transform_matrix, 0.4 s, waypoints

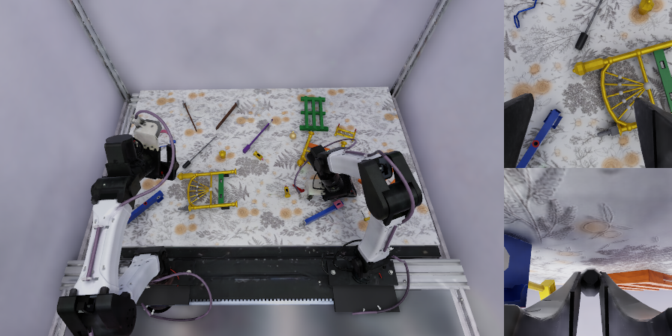R 265 -318 18, 1 -44 -90, 100 2 0, 16. L 279 290 215, 80 -19 -56, -23 -97 1, 85. Camera -180 10 949, 51 2 -86, 0 -100 -2
right matrix: -0.019 1.000 0.012 0.265 0.896 0.022 -0.444 -0.318 -0.444 0.002 -0.896 0.018; gripper: 0.016
left matrix: 0.551 -0.229 0.803 0.279 -0.124 -0.973 -0.193 0.290 0.825 0.007 -0.564 0.215; gripper: 0.085

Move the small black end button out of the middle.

right matrix: -0.016 1.000 0.014 0.264 0.899 0.021 -0.438 -0.318 -0.438 0.005 -0.899 0.018; gripper: 0.031
left matrix: 0.550 -0.229 0.803 0.279 -0.124 -0.973 -0.193 0.290 0.826 0.007 -0.564 0.215
